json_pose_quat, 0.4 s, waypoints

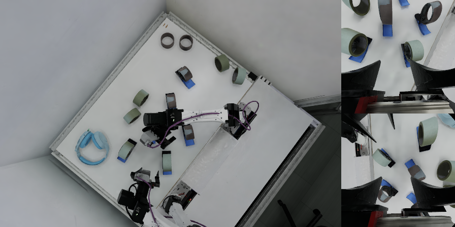R 289 72 192, -17 72 -68, 96 -2 -26, 91. L 229 244 145, 34 -74 -58, -86 -49 12, 90. Camera 292 -6 1184, 4 -6 -100, -78 -62 1
{"right": {"position": [0.289, 0.072, 0.192], "rotation": [0.355, -0.690, -0.602, -0.189], "gripper": 0.091}, "left": {"position": [0.229, 0.244, 0.145], "rotation": [0.274, 0.782, -0.422, 0.368], "gripper": 0.090}}

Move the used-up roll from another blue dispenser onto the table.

{"right": {"position": [0.297, 0.051, 0.199], "rotation": [0.332, -0.785, -0.499, -0.160], "gripper": 0.092}, "left": {"position": [0.288, 0.217, 0.103], "rotation": [0.285, 0.750, -0.407, 0.436], "gripper": 0.091}}
